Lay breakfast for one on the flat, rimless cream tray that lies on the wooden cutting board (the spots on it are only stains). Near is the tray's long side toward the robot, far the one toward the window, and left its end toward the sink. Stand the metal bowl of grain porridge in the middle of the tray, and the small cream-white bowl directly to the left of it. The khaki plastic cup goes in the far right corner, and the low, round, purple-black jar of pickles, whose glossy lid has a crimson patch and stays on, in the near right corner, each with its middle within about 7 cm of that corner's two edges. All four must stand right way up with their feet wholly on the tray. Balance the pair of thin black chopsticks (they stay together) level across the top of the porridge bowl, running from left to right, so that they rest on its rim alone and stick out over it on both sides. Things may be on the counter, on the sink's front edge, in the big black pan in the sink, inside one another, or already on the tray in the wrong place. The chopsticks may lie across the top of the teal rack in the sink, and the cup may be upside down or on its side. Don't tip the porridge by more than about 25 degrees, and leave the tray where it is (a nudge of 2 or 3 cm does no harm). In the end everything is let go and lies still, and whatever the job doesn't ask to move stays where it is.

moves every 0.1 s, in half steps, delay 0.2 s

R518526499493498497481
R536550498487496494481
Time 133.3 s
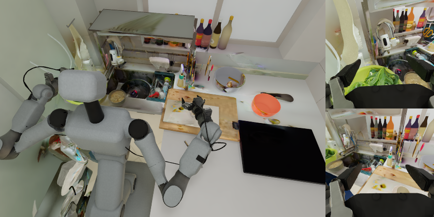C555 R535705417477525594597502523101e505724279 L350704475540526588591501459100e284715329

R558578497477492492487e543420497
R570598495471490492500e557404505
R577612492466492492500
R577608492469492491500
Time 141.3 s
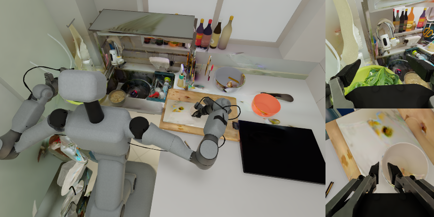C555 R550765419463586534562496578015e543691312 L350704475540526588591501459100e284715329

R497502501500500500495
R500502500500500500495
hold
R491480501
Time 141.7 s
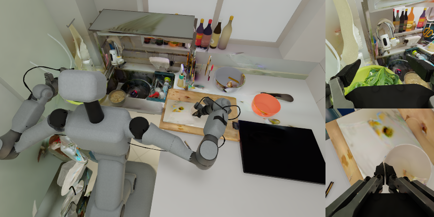C555 R550765419463586534562496578006e543692312 L350704475540526588591501459100e284715329

R484458502
R439442515
R401442523
R370452525
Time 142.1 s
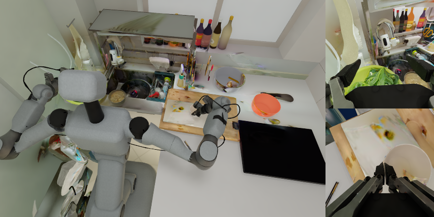C555 R547761419462587533563498578006e543692311 L350704475540526588591501459100e284715329

R362460523
R369484520
R381502519
R419532511
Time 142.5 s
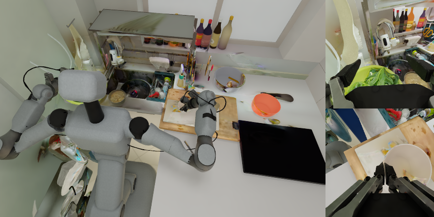C555 R523753424463587533563497577006e541693309 L350704475540526588591501459100e284715329

R448554504
R478552499
R488542497
R497526501
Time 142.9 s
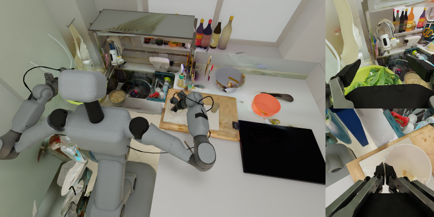C555 R509761426463586534562496578006e542693310 L350704475540526588591501459100e284715329

R498516499
R499504502
hold
hold
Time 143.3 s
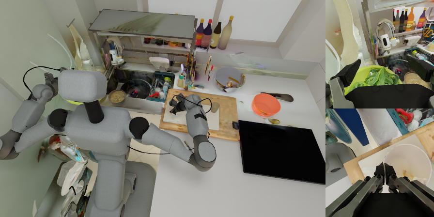C555 R508765426463586534562496578006e542693310 L350704475540526588591501459100e284715329

hold
R500500500500500500520
R500500500500500500520
R509474493500500500516
R518446484
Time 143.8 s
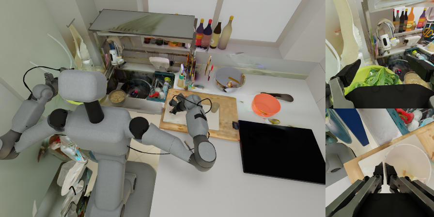C555 R508766426462586534562497578015e542693310 L350704475540526588591501459100e284715329

R505438504502492494510
R480446522504484491509
R432460551506466487506
R405472570505452483500
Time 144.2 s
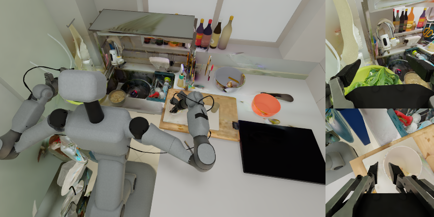C555 R508757424463587531559496581030e543693313 L350704475540526588591501459100e284715329

R385482579506446481500
R389488581506446481500
R387494576504446480500
R385494575506448481500
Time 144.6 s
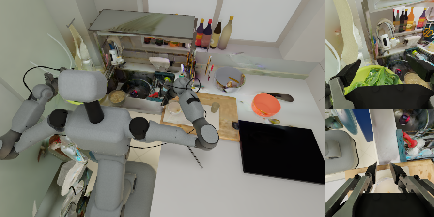C555 R489753438465591522527488596033e550693339 L350704475540526588591501459100e284715329

R379498564506446481500
R377504554504446480500
R372510534504448480500e431438655
R369514520504448480500e416424640
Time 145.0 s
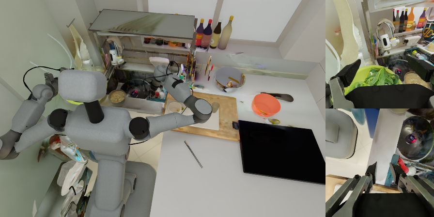C555 R464753452472595512485483598033e546690377 L350704475540526588591501459100e284715329

R376518510503448477500
R373520507505448478500
R379520503504452480500e376438601
R387516504503456484500e371432582
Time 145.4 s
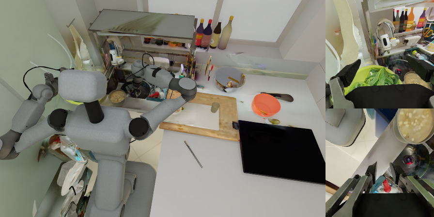C555 R436757456483598506447486584033e528679407 L350704475540526588591501459100e284715329

R419510511504468486500
R436508507504478491500
R467504506502488494500e454476517
R490500502e481480503
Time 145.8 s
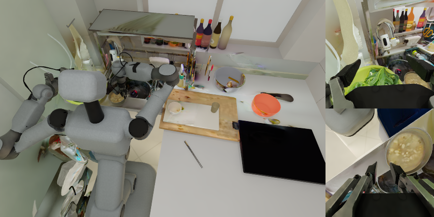C555 R415760456492600505424491564033e505670423 L350704475540526588591501459100e284715329

R506496507
hold
hold
hold
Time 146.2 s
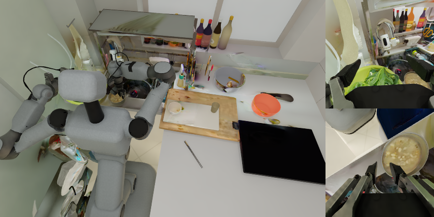C555 R412761456494600505422492562033e500668425 L350704475540526588591501459100e284715329

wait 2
R495530502
R490560502
R494566498
R497552497e487512510
R497526501500502500466e489498504
R501510498500500500466
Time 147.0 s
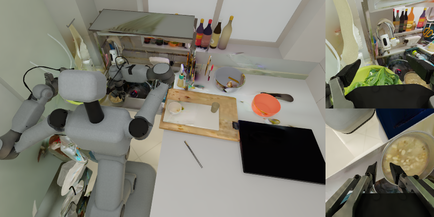C555 R411770457493600505422492562033e499671427 L350704475540526588591501459100e284715329

R499500502500500500479
R500500500500500500495
R498500499500500500495
R498500499500500500495
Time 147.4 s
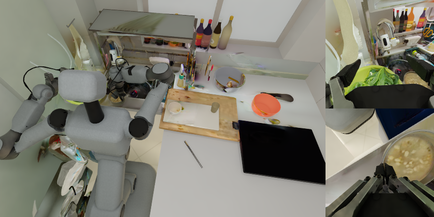C555 R411773457493600505422492562005e498670427 L350704475540526588591501459100e284715329

R507478499500502500495
R515456496500506500495
R546442489502514501495
R574442480502520501495
R598452468502524501495e585452428
R603456464502526501495e585450414
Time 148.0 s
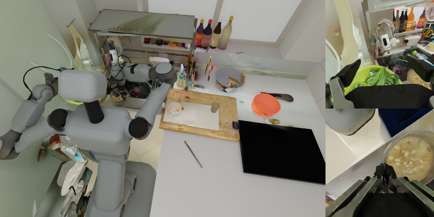C555 R418765454494600505427493568005e505666422 L350704475540526588591501459100e284715329

R611460465503528499495
R611464465502528501495
R610466462500528500495
R608464461500528500495e566474387
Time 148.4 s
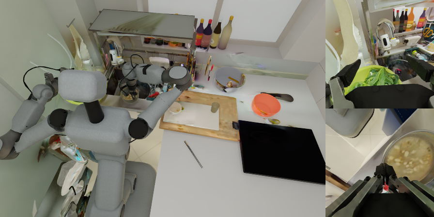C555 R440756448495600506442492581005e523659405 L350704475540526588591501459100e284715329

R607464463502528501495e556474380
R612462467503530499495
R611464465501530498495
R610464467502528501495
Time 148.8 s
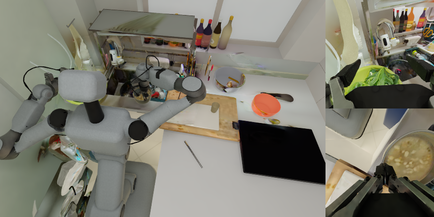C555 R464750439496600507460493592005e537658382 L350704475540526588591501459100e284715329

R607464468504528502495e533526382
R607464470502530501495e524530388
R609460468503530499495
R610462471504530502495
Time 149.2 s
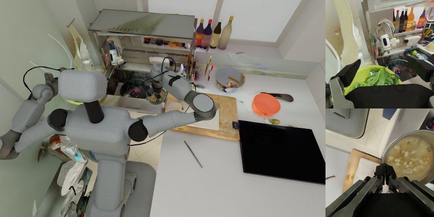C555 R487743431498600507480493598005e545663358 L350704475540526588591501459100e284715329

R613460470503530499495
R617460470503532499495e468458402
R616460467503532499495e464458411
R621462467503532499495
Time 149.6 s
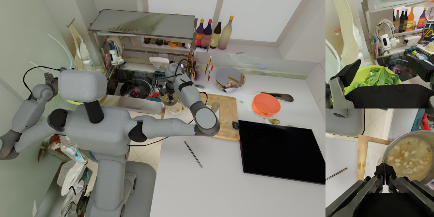C555 R509736424500600507501493600005e544661337 L350704475540526588591501459100e284715329

R616478467502532501495
R616492469502532501495e464462452
R592524474501528498495e465454470
R573550477501526498495
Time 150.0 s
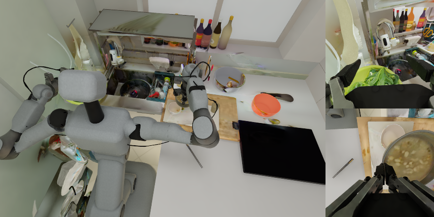C555 R532731417501600507522493597005e539656323 L350704475540526588591501459100e284715329

R536584483499518502495
R518600494500516500495e500488515
R500596496498508499495e501484524
R499586487
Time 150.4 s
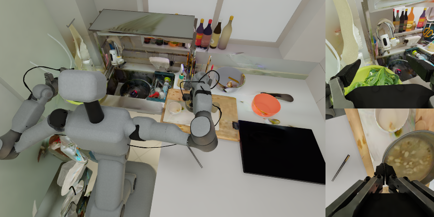C555 R544743414503600509538491592005e536653320 L350704475540526588591501459100e284715329

R500562496
R497546497
R502526501
R500518500
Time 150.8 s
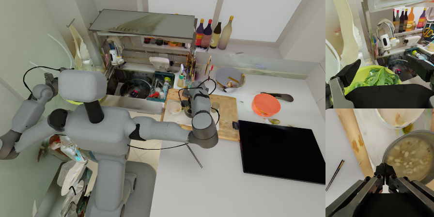C555 R544759413503600507540492591005e537652324 L350704475540526588591501459100e284715329

R502508501
hold
hold
hold
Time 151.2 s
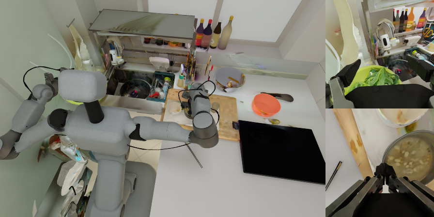C555 R544762413503600507540492591005e538654324 L350704475540526588591501459100e284715329

R502500501500500500522
R502500501500500500522
R496470500500500500517
R492442499
R475434522504502502521
R453444539505504504520
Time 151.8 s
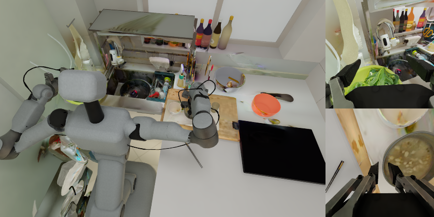C555 R544759413503600507540493591026e538653324 L350704475540526588591501459100e284715329

R425468559505506509533e508492538
R404486576506508511523e515494561
R399502579504508511534
R395508581504508511523
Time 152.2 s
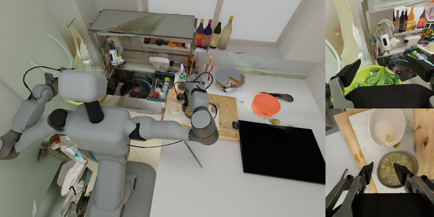C555 R533749423499599511545491589057e538651328 L350704475540526588591501459100e284715329

R393510582504508511528e510494589
R393510582504506511518e494474595
R401514579503506508511
R400514581504508511500
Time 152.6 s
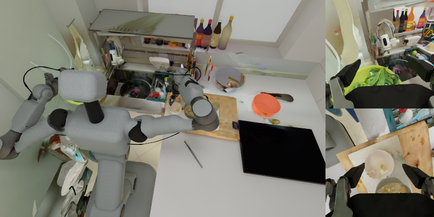C555 R511750440493599515553491584093e541652344 L350704475540526588591501459100e284715329

R401520579505508509500e460458605
R403528578505510509500e459472606
R404538576502508510500
R404542576502508510500
